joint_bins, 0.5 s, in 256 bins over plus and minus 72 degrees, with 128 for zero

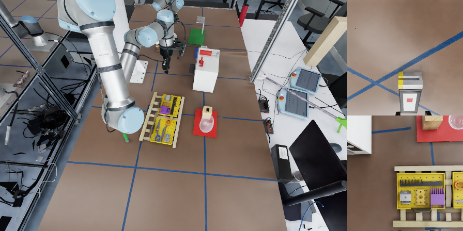R joints 41 -71 142 -123 117 64, 331 -300 302, 1 0 -100, -11 -99 0, 39. L joints -41 -74 -114 -69 -121 9, 197 706 90, -52 47 -71, -66 -75 -1, 36. Camera 422 -1125 1014, -3 57 -82, 100 8 1

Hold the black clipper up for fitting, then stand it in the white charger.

128 128 128 128 128 128 114 134 131 137 112 127 121 170
